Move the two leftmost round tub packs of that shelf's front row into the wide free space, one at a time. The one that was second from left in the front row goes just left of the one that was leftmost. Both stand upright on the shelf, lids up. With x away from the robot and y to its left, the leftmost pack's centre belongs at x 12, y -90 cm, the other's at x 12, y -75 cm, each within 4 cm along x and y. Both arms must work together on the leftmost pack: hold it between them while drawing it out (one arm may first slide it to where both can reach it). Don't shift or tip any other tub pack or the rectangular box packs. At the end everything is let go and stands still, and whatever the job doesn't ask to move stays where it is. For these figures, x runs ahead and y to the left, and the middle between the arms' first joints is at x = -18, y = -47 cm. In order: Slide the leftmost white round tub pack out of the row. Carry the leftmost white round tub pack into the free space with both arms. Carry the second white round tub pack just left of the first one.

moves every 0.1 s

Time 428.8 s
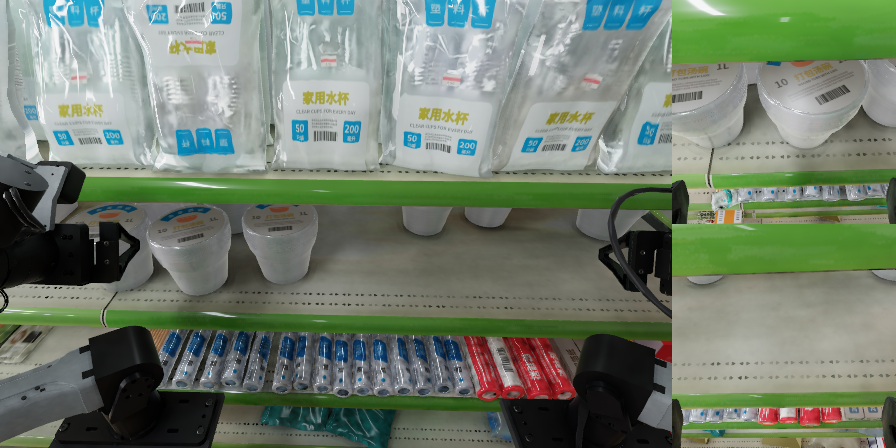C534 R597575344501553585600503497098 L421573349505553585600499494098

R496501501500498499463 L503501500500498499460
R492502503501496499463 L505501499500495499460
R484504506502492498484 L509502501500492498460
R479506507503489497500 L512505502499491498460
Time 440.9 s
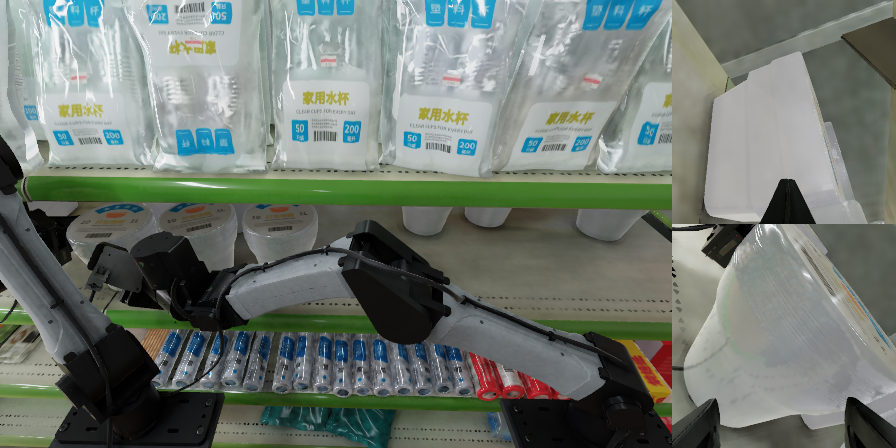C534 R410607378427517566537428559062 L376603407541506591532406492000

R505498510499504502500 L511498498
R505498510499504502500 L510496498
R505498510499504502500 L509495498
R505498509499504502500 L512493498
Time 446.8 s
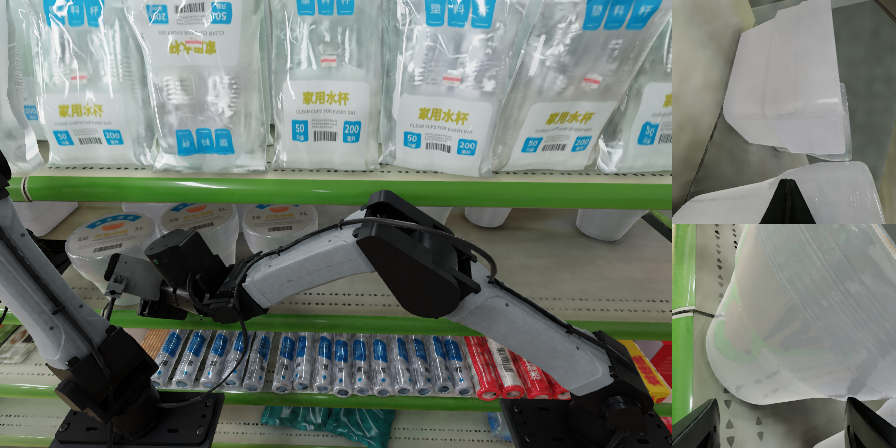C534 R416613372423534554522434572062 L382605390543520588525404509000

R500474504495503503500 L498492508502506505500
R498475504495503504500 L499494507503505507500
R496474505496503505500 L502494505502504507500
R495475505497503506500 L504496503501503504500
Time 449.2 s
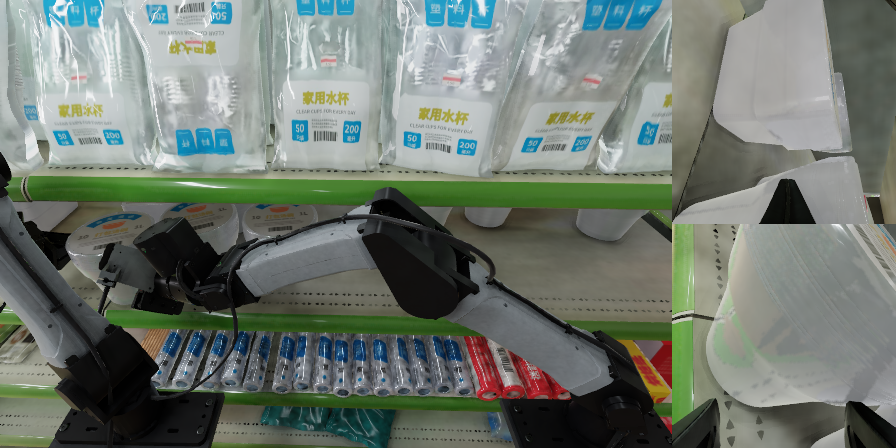C534 R416611372426540554522439576062 L383603392549520585530405506000

R497481504501501505500 L501497501
R497481504501501505500 L501497501
R497481504501501505500 L501497501
R497481504501501505500 L501497500
R497481504501501505500 L501497500
R501482504500501503500 L497497501
R505483504500501501500 L494498501
R504479507501506503500 L495498504502500500500
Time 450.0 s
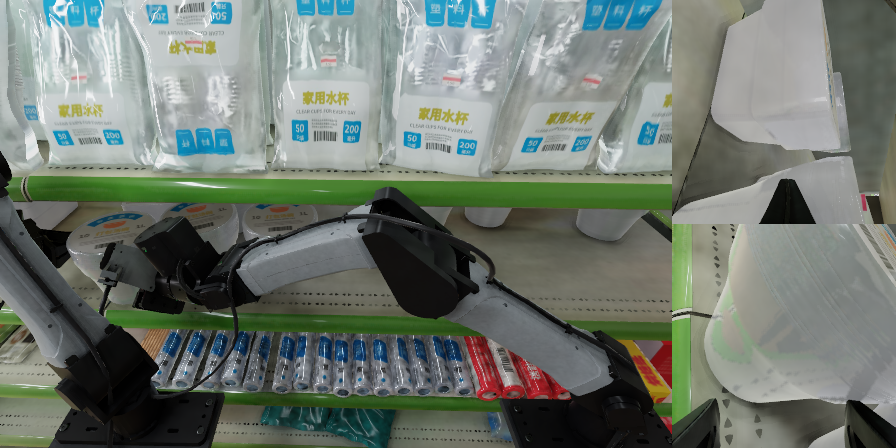C534 R416611372426541554522439576062 L382602392549521584530405507000

R502475509502510506500 L496499505503499500500
R501473509502510507500 L497500505503499499500
R501476509502511507500 L499500504502498497500
R501485508501511505500 L501499504502498496500
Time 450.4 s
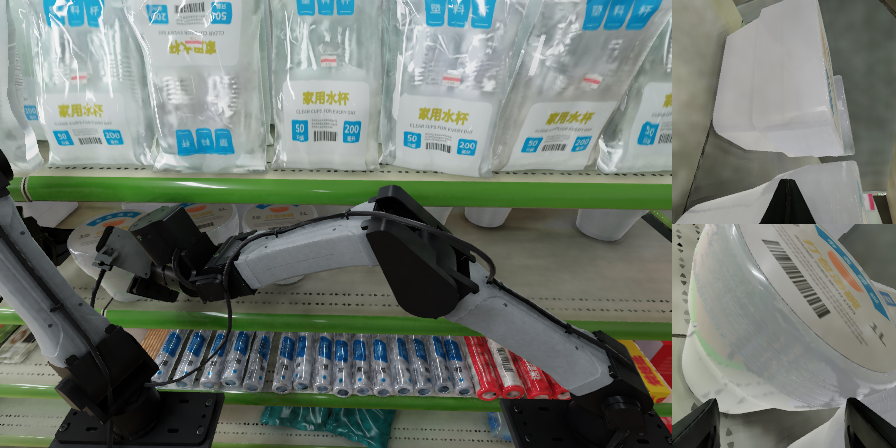C534 R416605375428536560530438573062 L381603394549521585533406504000

R502491508501511504500 L502499502502498494500
R501501505501509502500 L505496500501498494500
R500507503500508500500 L508496500501498496500
R499510501500506499500 L509496499501498496500
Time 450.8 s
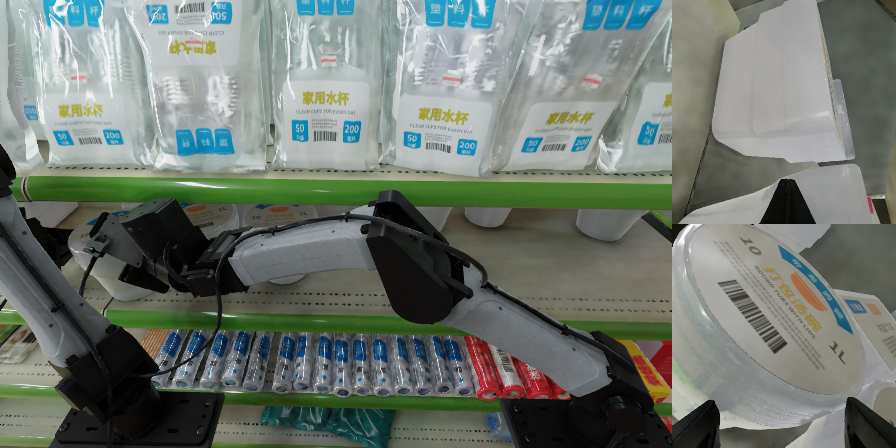C534 R415599377431531566538439569062 L382603396548519586533406502000

R501510501499505500500 L509495498499499495500
R502510501499504500500 L508496497499499494500
R502510500499503500500 L507496497500500495500
R502510500499503499500 L506496497500500496500
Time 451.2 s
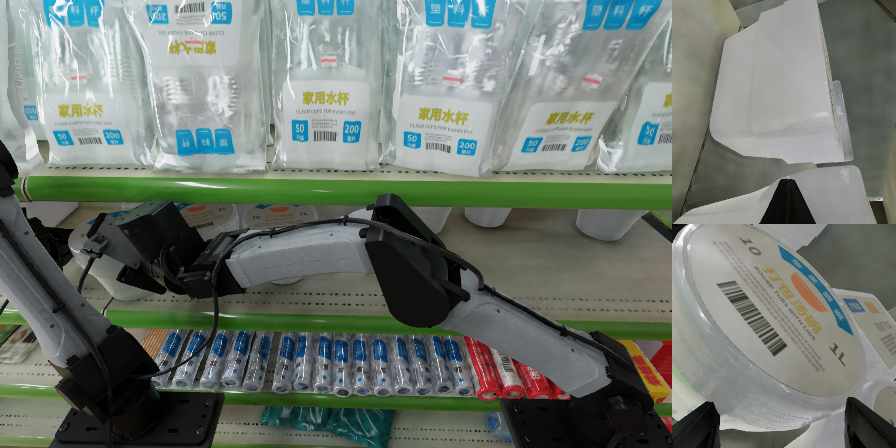C534 R414599377432531567539438568062 L382603396548519586531405504000

R501510500 L506496498
R501510500 L504496498
R500510499 L504497498
R501510499 L504496498
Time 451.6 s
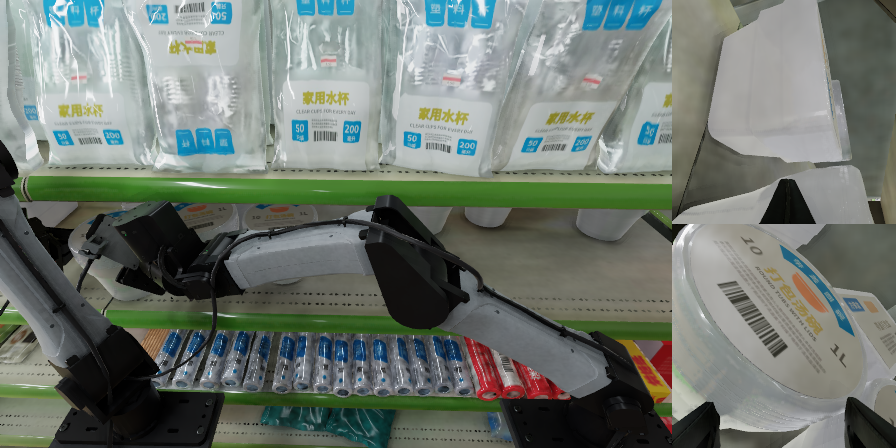C534 R414599377433531567539438568062 L382603395548519586530405504000

R502510499499501500500 L500498499
R504510499500500500500 L496499501501500500500
R505512499 L495500502
R507514499501499498500 L495502503
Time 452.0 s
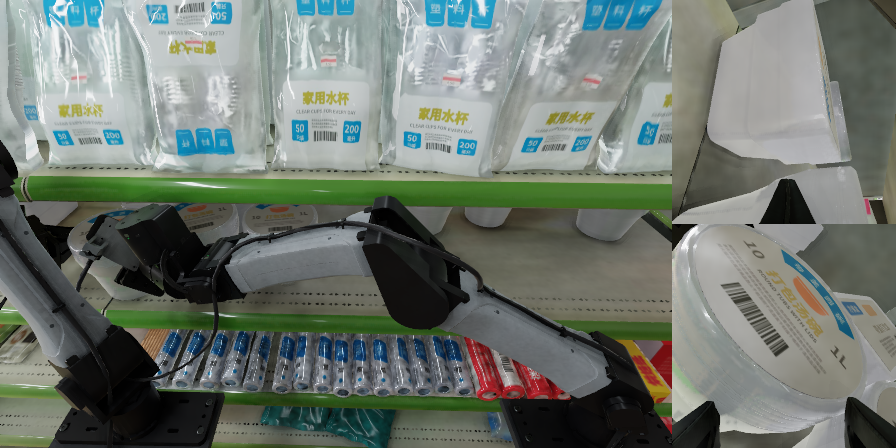C534 R414599377431527567542439567062 L382602396548519586531405503000

R507515499501499497500 L497502503502499498500
R508516500501498495500 L498501504502498498500
R508515500501498495500 L500501503501498496500
R507510501501499496500 L503500500500497493500
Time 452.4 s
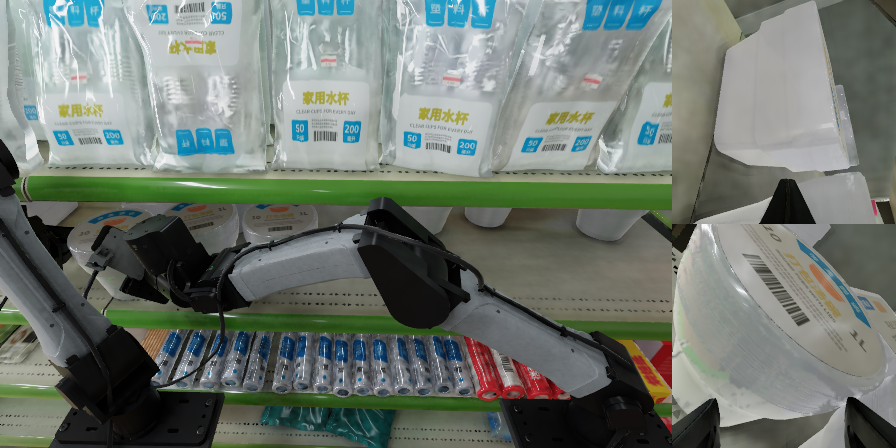C534 R414603376430527566540438567062 L381604398547518586534406501000

R506505502501499497500 L503496500501497494500
R506505502 L504494500500498493500
R507506503501499498500 L504492500500498493500
R507508503501499497500 L503493500502498495500
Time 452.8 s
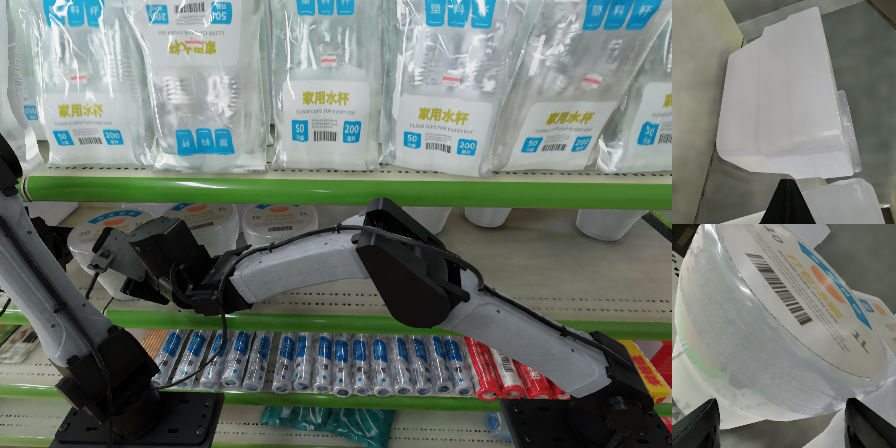C534 R414603377429526566540437567062 L380605399545517587533406502000

R507509502501499496500 L504493500501498494500
R507509502501499497500 L504493499500499493500
R507509502501499497500 L504493499500499493500
R507510502501499496500 L504493500502499496500
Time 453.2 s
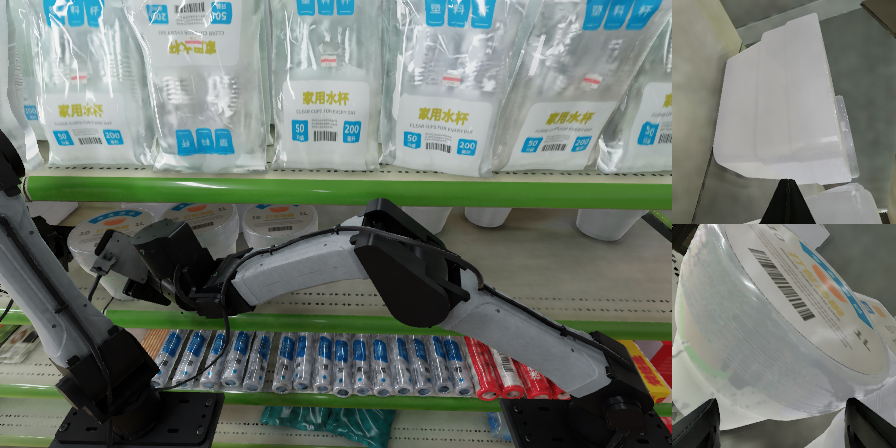C534 R414604377429524566539436566062 L380604400544516588533405501000

R507510502500499496500 L504493499502499496500
R507509502500500496500 L505494497500500494500
R507509501500500496500 L505494496500500494500
R507508501500500496500 L504494497501500497500
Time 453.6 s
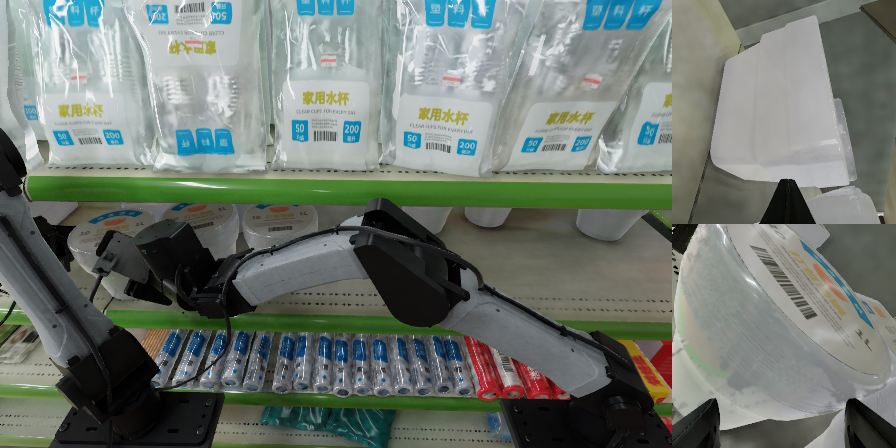C534 R414604377428524566539436566062 L381604400544515589530405501000

R506508501500500496500 L503493497
R506508501499500497500 L504493497
R506508501499500497500 L503493497
R506508501499500497500 L503493497
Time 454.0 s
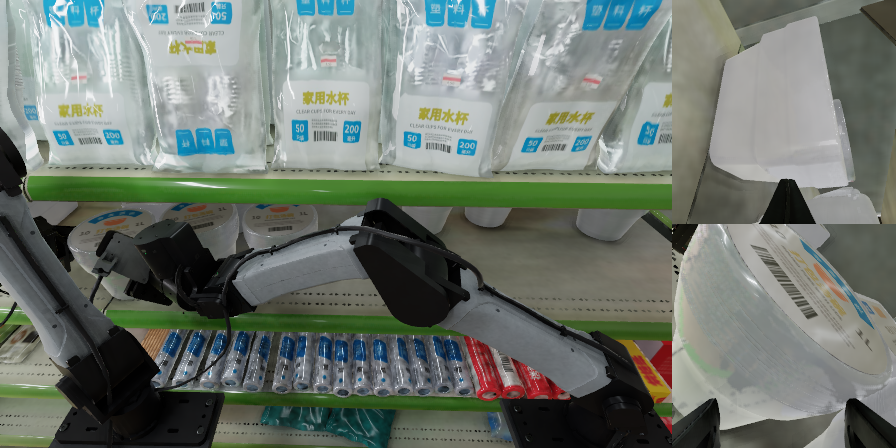C534 R414604377428524566539436566062 L381604400544515589529404502000

R506508501499500497500 L503493497
R506508501499500497500 L503493497
R506508501499500497500 L503493497
R506506500499500497500 L503494497
R504501500 L502495498
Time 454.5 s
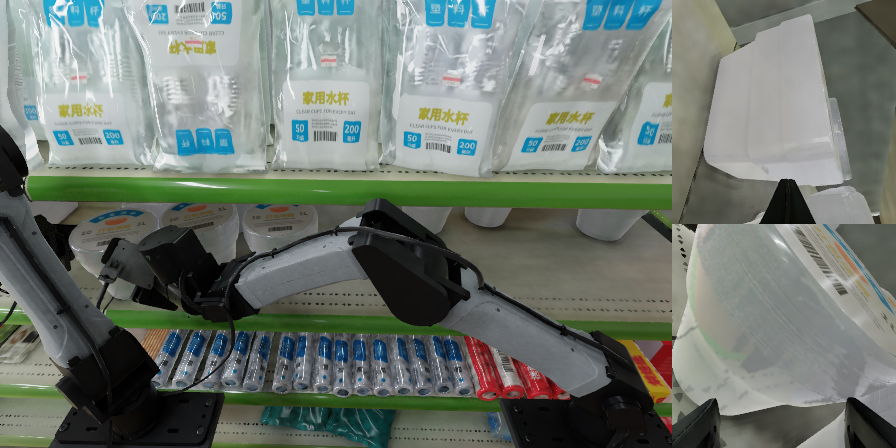C534 R415609377429527565536435567062 L381603400544514589529404501000

R502493501 L500498498
R501490501
R501490501
R501490501
R501490501
R501490501
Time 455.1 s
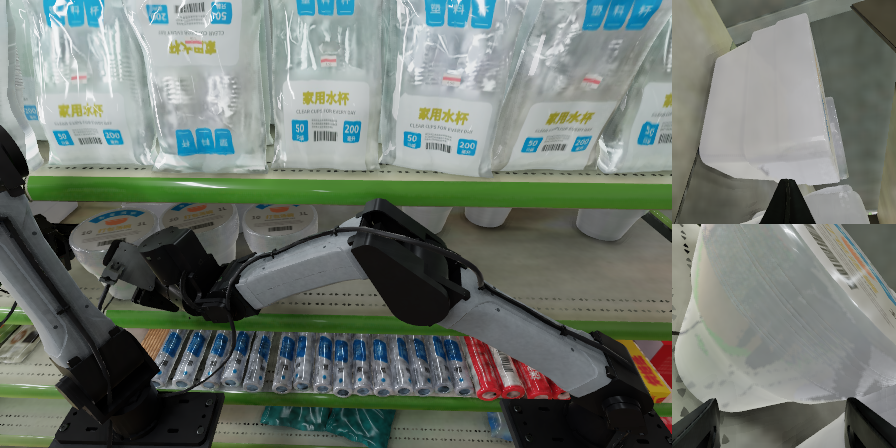C534 R416609377429528565536435567062 L382603400544513589528404500000

R501489501
R501489501
R500490500
R500492500
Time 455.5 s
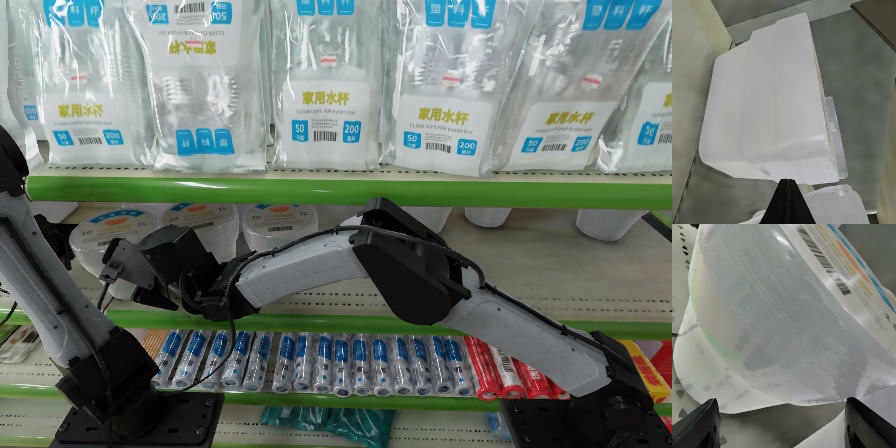C534 R416608377429528565536435567062 L382603400544513589528404500000

R501493501
R500493500
R499493501 L502500500
R499493501 L505500500
R497493502 L507499500
R496492502 L507500499
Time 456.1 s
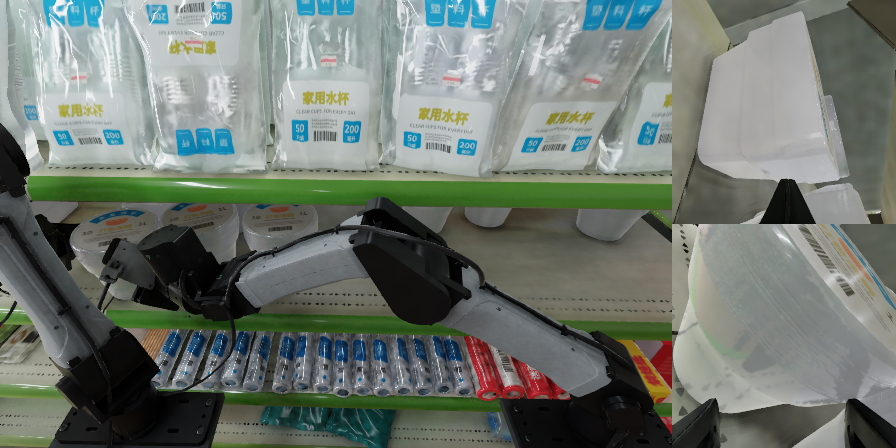C534 R416609377429528565535435567062 L382602400544513589530405499000

R495491502 L508500499498500498500
R494491502 L509501500498500498500
R494491502501500503500 L508501500
R500500500500500500500 L500500500500500500500
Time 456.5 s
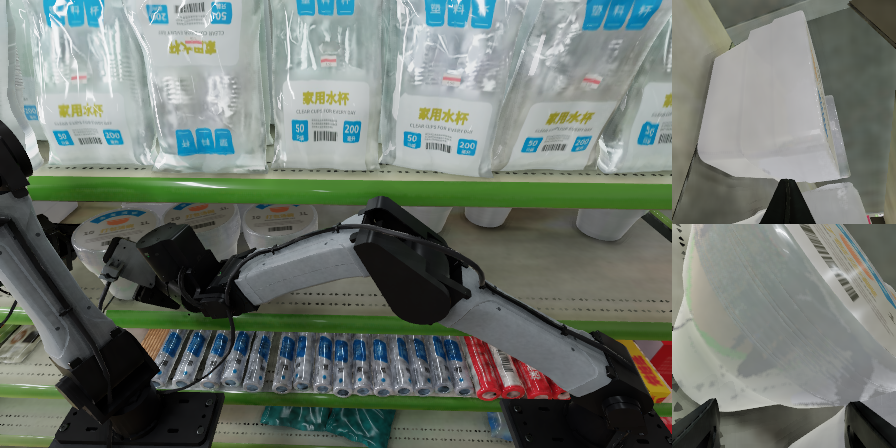C534 R416609378430530565535434567062 L383602399543514589531405500000

R500500500 L500500500
hold
hold
R498496496500498502500 L503499501500501498500
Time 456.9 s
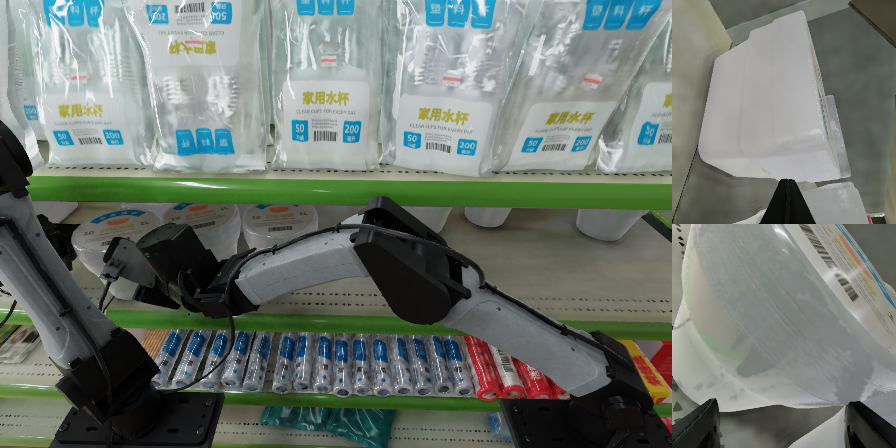C534 R416609378430530566535434567062 L383602399542514590531405500000

R496491492500497503500 L506499500500502497500
R494487489501495504500 L509499500500503495500
R492482485501493506500 L511498500500504494500
R491479482501492506500 L511498499500504495500
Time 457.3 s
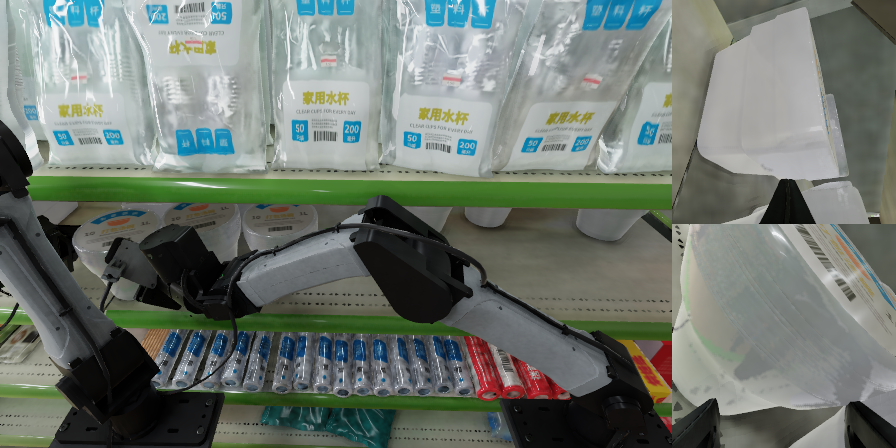C534 R417609378430528566536435567062 L384603398543514589528404502000

R491476480500491506500 L510497497500503496500
R491475480500489505500 L508496494501502499500
R490474477500487505500 L506495491501500500500
R489474475499486505500 L504495490501500502500
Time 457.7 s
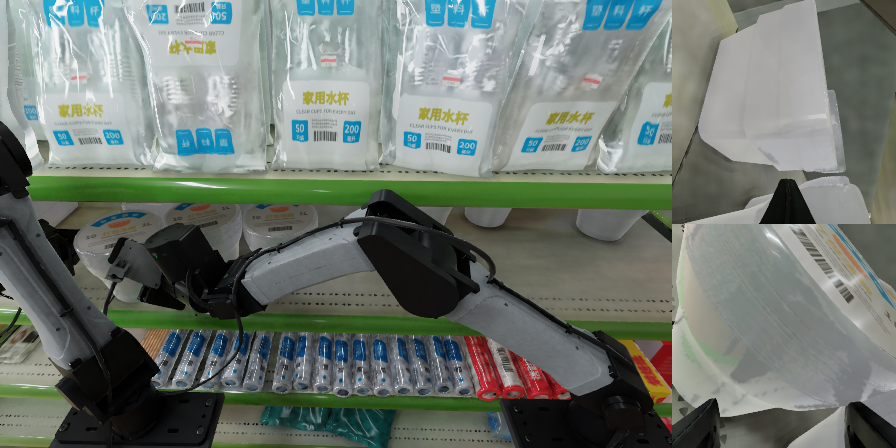C534 R418609377429529564534435568062 L385603396543516589524403505000

R489474474499485505500 L504496488500499502500
R489473473499485506500 L504498487499499503500
R489474471499484506500 L504498488499499504500
R487474472500486506500 L503498493501500505500
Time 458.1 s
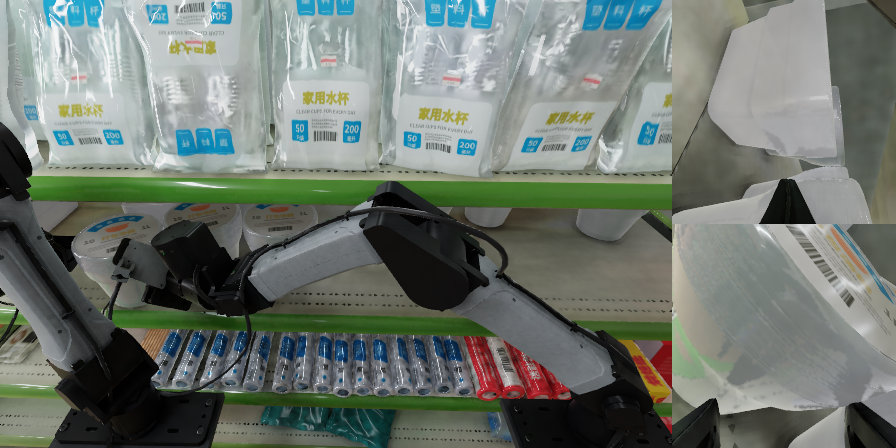C534 R420608375426531559530436571062 L386603391540519590523403510000

R487474471500485506500 L502498494501500505500
R487474471500486506500 L503499492499499503500
R487474470500485505500 L503500491
R487474472500486506500 L503500494499499502500
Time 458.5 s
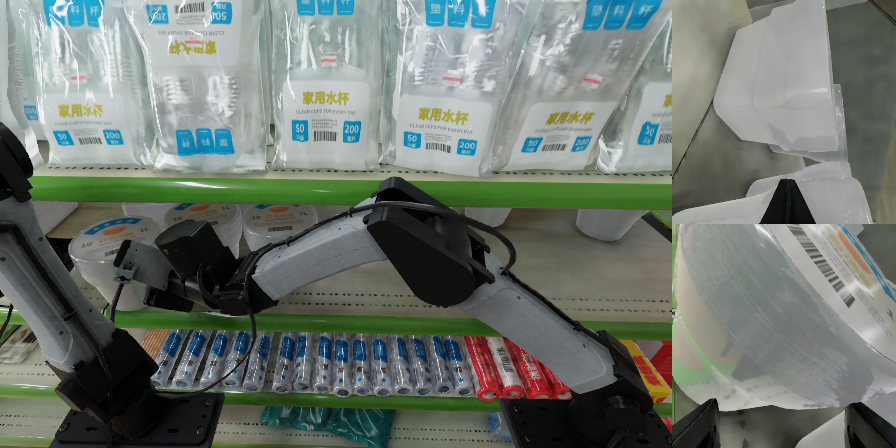C534 R420608373423532556527438573062 L385603388538520590525404511000

R488474472501487506500 L504501494
R488474471501487506500 L505501493498499501500
R489474471501487505500 L505502491497499500500
R489474473501488505500 L505503493
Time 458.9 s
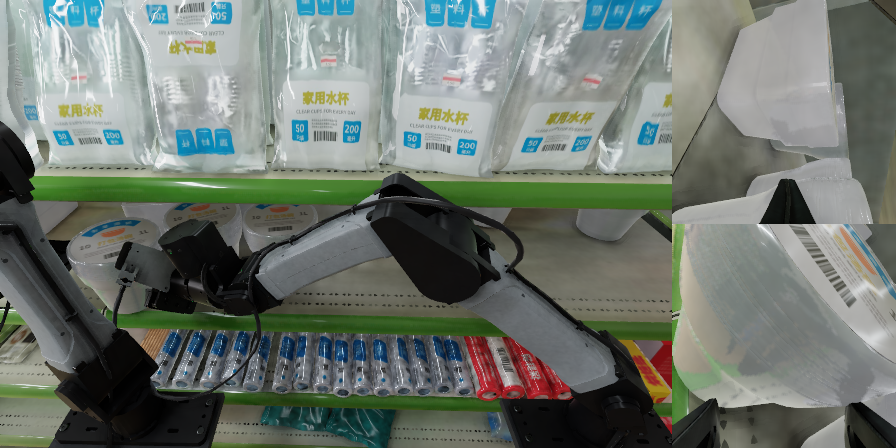C534 R421608371422533553524438575062 L386603386537522590525404513000

R488473475501489506500 L504503497
R487474476501489506500 L504503499
R487474476501490506500 L504503499
R487474477501490506500 L504503499
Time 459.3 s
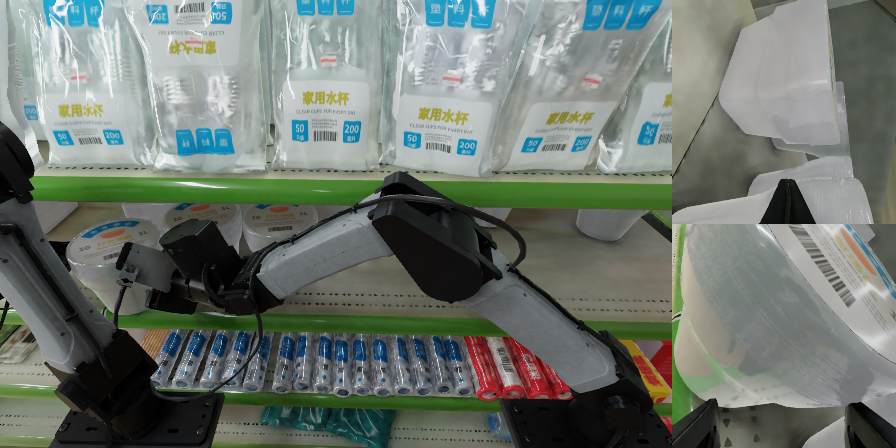C534 R421608371421534552523438575062 L386603386537522590526404513000

R487474477501490506500 L504503500
R487474477501490506500 L504503500
R487474477501490506500 L504503499
R487474477501490506500 L504503499
R486471473501488506500 L504500496
R486467470501486507500 L504498492497499500500
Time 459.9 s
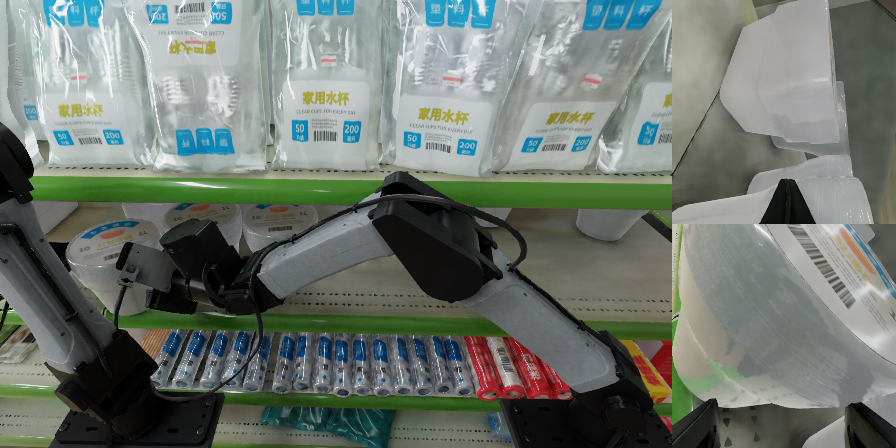C534 R421608371421534552523438575062 L386603385537522590525404514000

R487463464501484507500 L506494488497499501500
R488459459501481507500 L508491486496499502500
R490458455500480506500 L510491483496499503500
R492460452500479506500 L512492482495500504500
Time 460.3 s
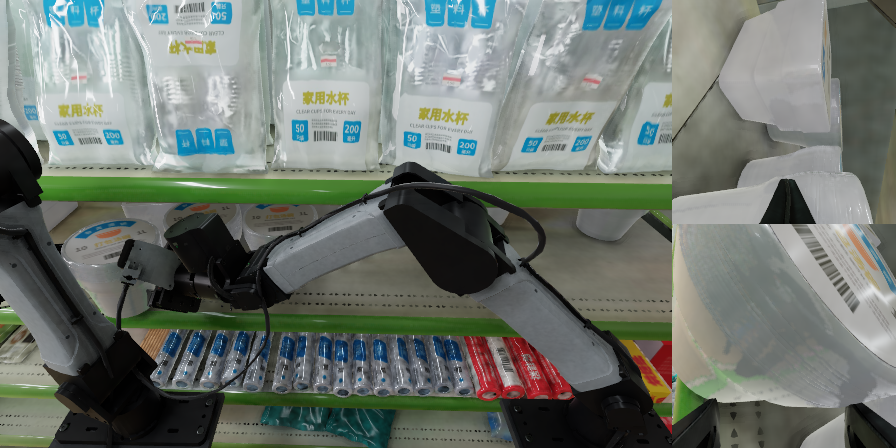C534 R423605368419535547519440578062 L388599379534525591522404518000

R495462450500479505500 L516494480493501504500
R498465448499479504500 L519495480492502504500
R504464445499479504500 L526497478491503505500
R509464442499479504500 L532499477490504505500
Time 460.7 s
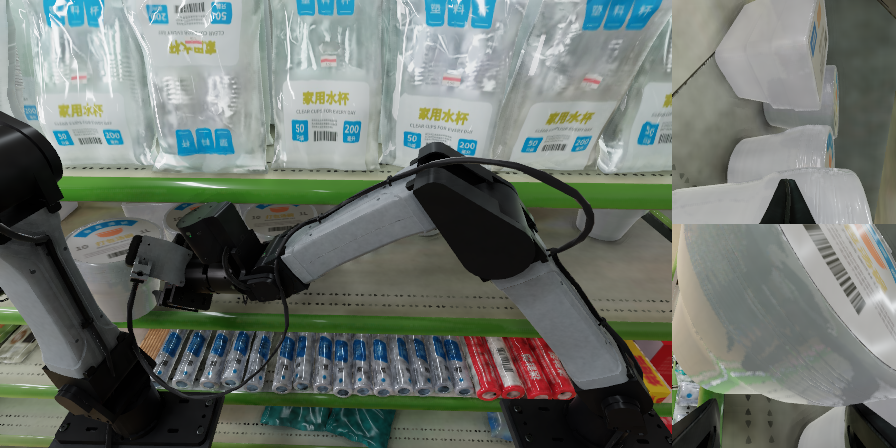C534 R429601363417538540512442580062 L393594372532530590523405524000

R515466443499481504500 L539503478489506504500
R518468446499483503500 L544506479488507502500
R511470452500484504500 L538509483489507501500
R512470457500486505500 L540511486489507500500
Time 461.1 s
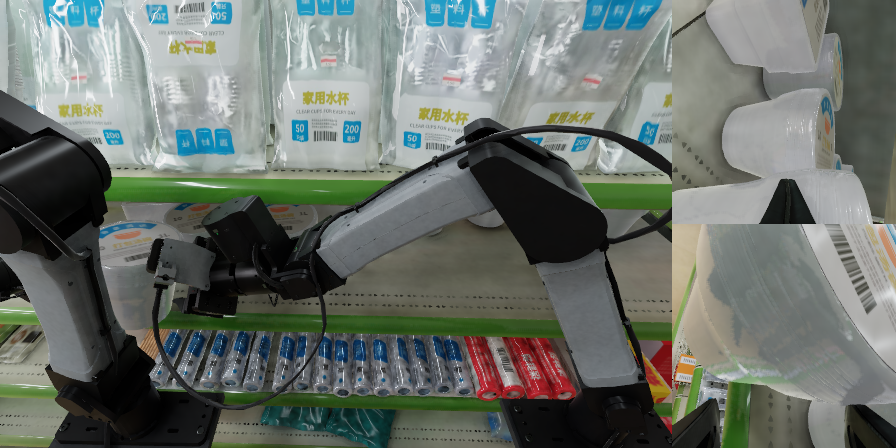C534 R440599356417543535505443582062 L404591367533536587527408527000

R517471458500487504500 L545512487488508499500
R512472461500488505500 L541511488488507498500
R514471465500490505500 L541511492489508498500
R518475468500492505500 L545512494489509497500
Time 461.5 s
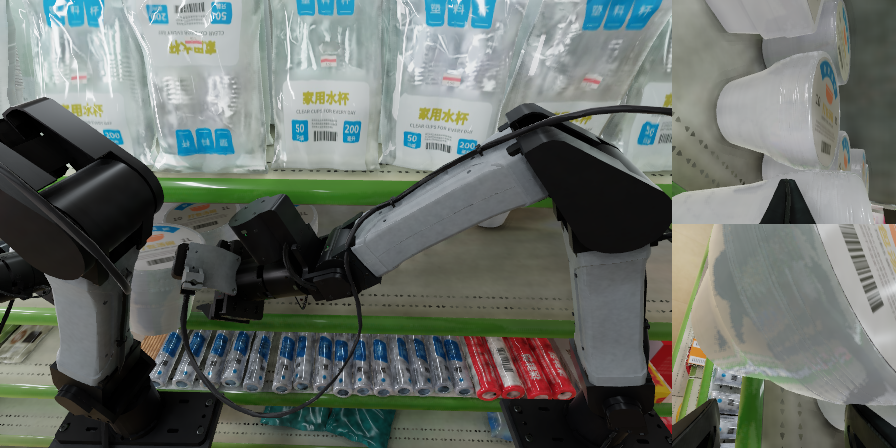C534 R449599352418546534502444583062 L413590366535540585533410529000

R510474470500492506500 L536513495490507496500
R508474474500494506500 L534512496491506495500
R510476476500496505500 L537512498492507495500
R514477476500497505500 L541511498493508495500
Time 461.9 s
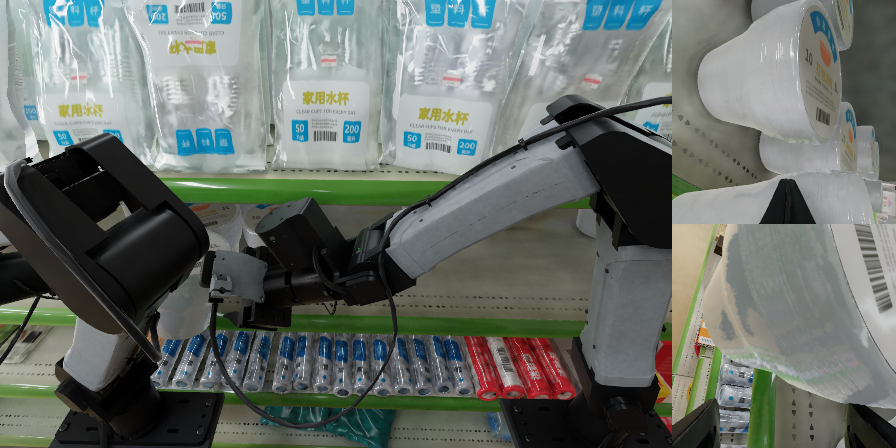C534 R460600349421551534501445583062 L424591366541543581539412527000

R512475479500497506500 L538509498493507494500
R508474481501498507500 L534509498493507492500
R506474483501498507500 L532508498493506491500
R503474484501498507500 L530507498494506491500
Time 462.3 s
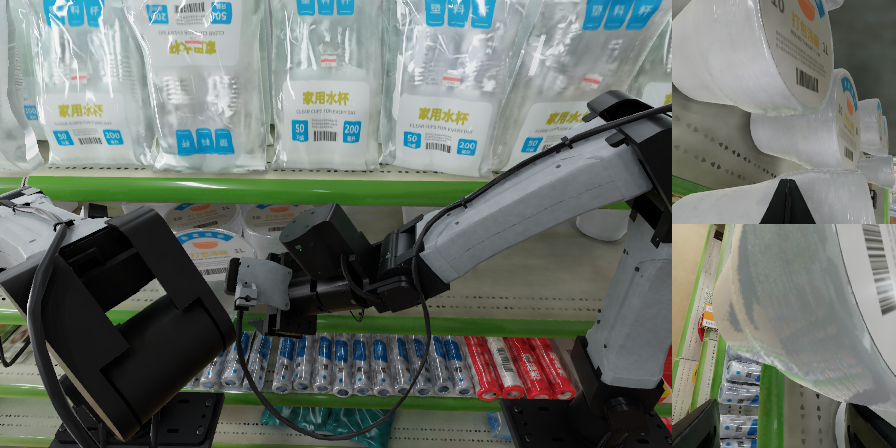C534 R469601347424554537502445584062 L434591366546544577547414521000

R502475485501499507500 L529506497494506491500
R501474486501499507500 L529505497494506490500
R501475487501499507500 L529503497495506490500
R501475489502500508500 L529502497496506490500
